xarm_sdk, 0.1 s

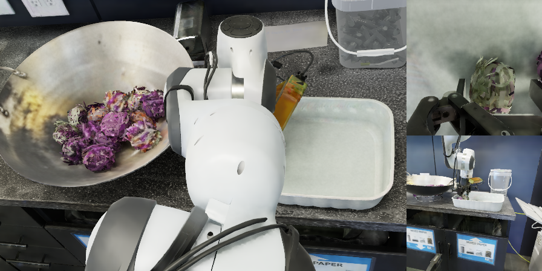R 758 15 29, 4 13 -99, -95 32 0, 79. Camera 158 -196 873, 56 29 -78, 20 -96 -21
arm.set_servo_cartesian([758.0, 15.5, 28.7, 180.0, 7.8, -108.4])
arm.set_gripper_position(760)

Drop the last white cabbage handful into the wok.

arm.set_servo_cartesian([765.4, 15.7, 25.4, 180.0, 7.5, -109.0])
arm.set_gripper_position(370)
